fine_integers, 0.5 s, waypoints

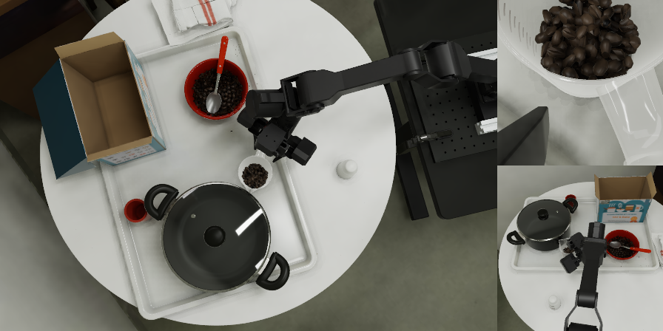R 583 32 79, 42 37 -83, 67 -74 0, 49. Camera 663 213 1138, -3 -15 -99, -97 23 -1
58306,3234,7861,-26324,-10169,-8050,4886

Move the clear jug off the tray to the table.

57809,3874,7925,-26325,-10184,-8093,0
